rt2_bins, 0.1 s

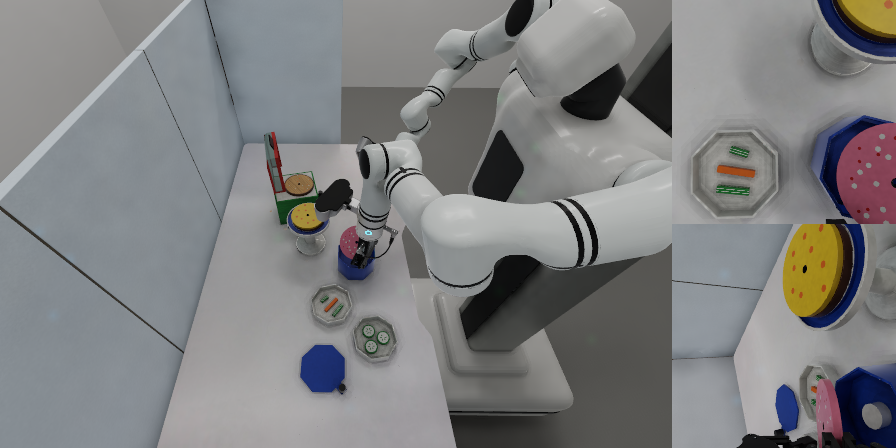R 306 -49 129, 44 77 -47, -23 -41 -88, 7. L 313 39 101, 4 -3 -100, -53 -85 1, 0. Camera 375 431 730, 0 -64 -77, -100 -1 0

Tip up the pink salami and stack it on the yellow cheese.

0 130 126 132 130 127 125 255 124 135 124 129 129 126 255
